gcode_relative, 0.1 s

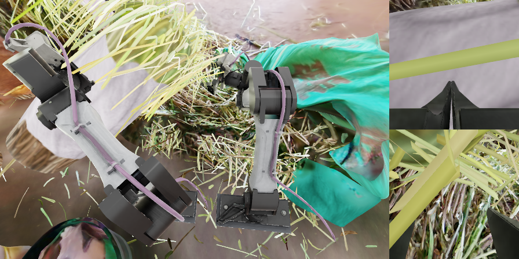R 489 42 198, 34 94 3, 91 -34 23, 86. L 279 376 398, 84 38 -38, 50 -82 28, 0. Camera -85 2 842, 45 8 -89, 10 -99 -4

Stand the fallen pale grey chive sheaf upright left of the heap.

T1 G91 G1 X7.8 Y7.9 Z-4.5 A0.3 B-0.6 C1.7 S85.8
T2 G91 G1 X0.4 Y0.3 Z-0.8
